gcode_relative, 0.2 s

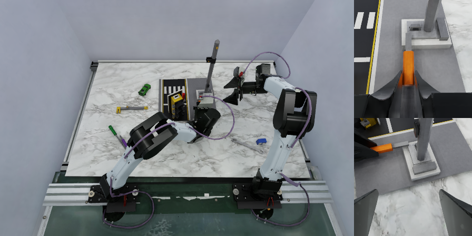R 459 -210 90, 24 91 -34, 97 -25 2, 85. L 407 -87 45, 97 -2 -22, -1 -100 4, 16. Camera -108 40 840, 49 -1 -87, -1 -100 0

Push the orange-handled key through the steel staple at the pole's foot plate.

T1 G91 G1 X0.0 Y0.0 Z0.0 A0.0 B0.0 C0.0 S86.0
T2 G91 G1 X0.5 Y0.1 Z-0.6 A0.3 B0.9 C-0.4 S0.0
